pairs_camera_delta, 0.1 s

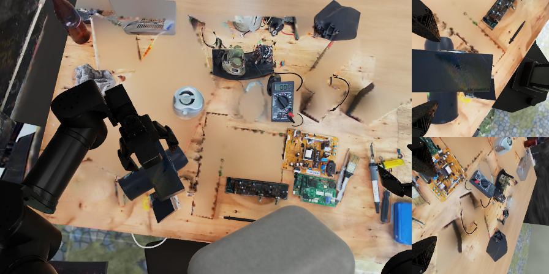R 473 45 1037, -43 -52 74, 84 -54 11, 92. L -132 68 1078, 19 55 81, -88 46 -11, 92. Camera 1202, 0 -23 -97

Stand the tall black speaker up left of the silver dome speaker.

L: position x=+2 y=+8 z=+14 rotation rx=-0.2 ry=-0.2 rz=+0.3
